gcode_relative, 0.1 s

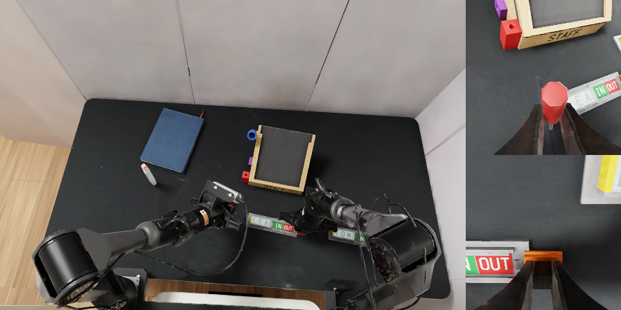R 202 -188 22, -9 1 -100, -17 -99 0, 13. L 234 30 118, 45 -54 -71, -47 -82 32, 14. Camera -15 18 1012, 41 2 -91, 5 -100 1

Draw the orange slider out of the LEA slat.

T1 G91 G1 X0.0 Y0.0 Z0.0 A0.0 B0.0 C0.0 S0.0
T2 G91 G1 X-0.5 Y7.1 Z-4.6 A-0.1 B5.0 C4.6 S0.0
